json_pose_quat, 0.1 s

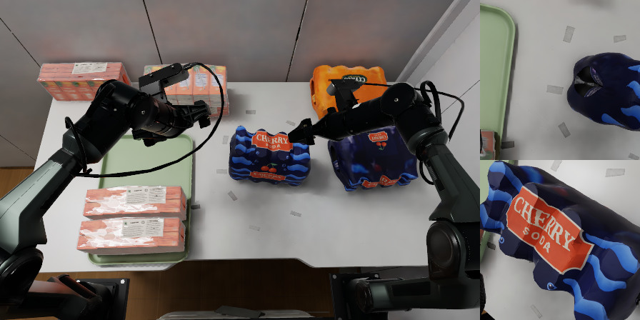R 346 -180 226, 18 57 -80, 39 -79 -47, 100. L 345 101 259, 34 -24 -91, 18 -93 32, 100. Camera 2 -2 862, 40 -3 -92, -1 -100 2
{"right": {"position": [0.346, -0.180, 0.226], "rotation": [0.280, -0.935, -0.164, -0.146], "gripper": 0.100}, "left": {"position": [0.345, 0.101, 0.259], "rotation": [0.145, 0.970, 0.117, 0.158], "gripper": 0.100}}

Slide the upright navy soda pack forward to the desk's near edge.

{"right": {"position": [0.350, -0.167, 0.230], "rotation": [0.246, -0.918, -0.265, -0.163]}, "left": {"position": [0.347, 0.108, 0.259], "rotation": [0.129, 0.969, 0.122, 0.170]}}
